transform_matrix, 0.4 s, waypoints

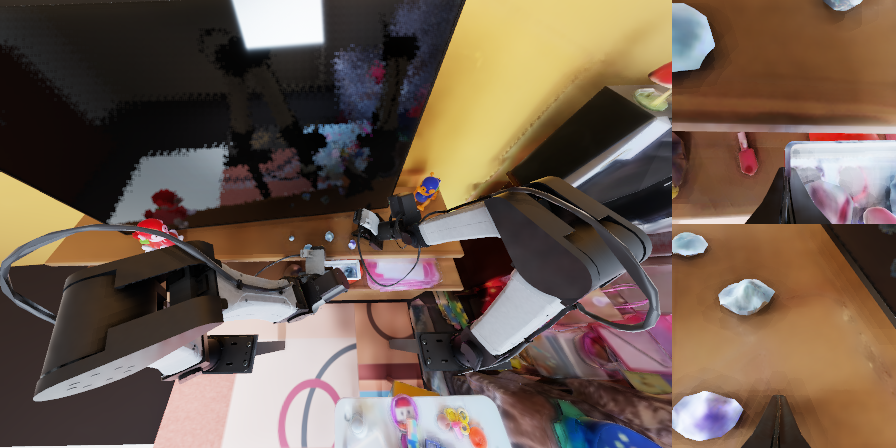R 328 -68 19, 23 77 -59, 97 -22 10, 0. L 223 42 -28, 66 -13 -74, 0 -99 17, 2. Camera 27 -2 576, 52 0 -85, -1 -100 -1
right matrix: 0.050 0.971 0.233 0.328 0.595 -0.216 0.774 -0.068 0.803 0.100 -0.588 0.019; gripper: 0.000
left matrix: 0.748 0.002 0.664 0.223 0.116 -0.985 -0.127 0.042 0.654 0.172 -0.737 -0.028; gripper: 0.002

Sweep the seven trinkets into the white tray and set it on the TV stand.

right matrix: 0.050 0.970 0.237 0.330 0.594 -0.220 0.774 -0.068 0.803 0.102 -0.587 0.013
left matrix: 0.746 -0.009 0.666 0.222 0.109 -0.985 -0.135 0.056 0.657 0.174 -0.733 -0.025; gripper: 0.000
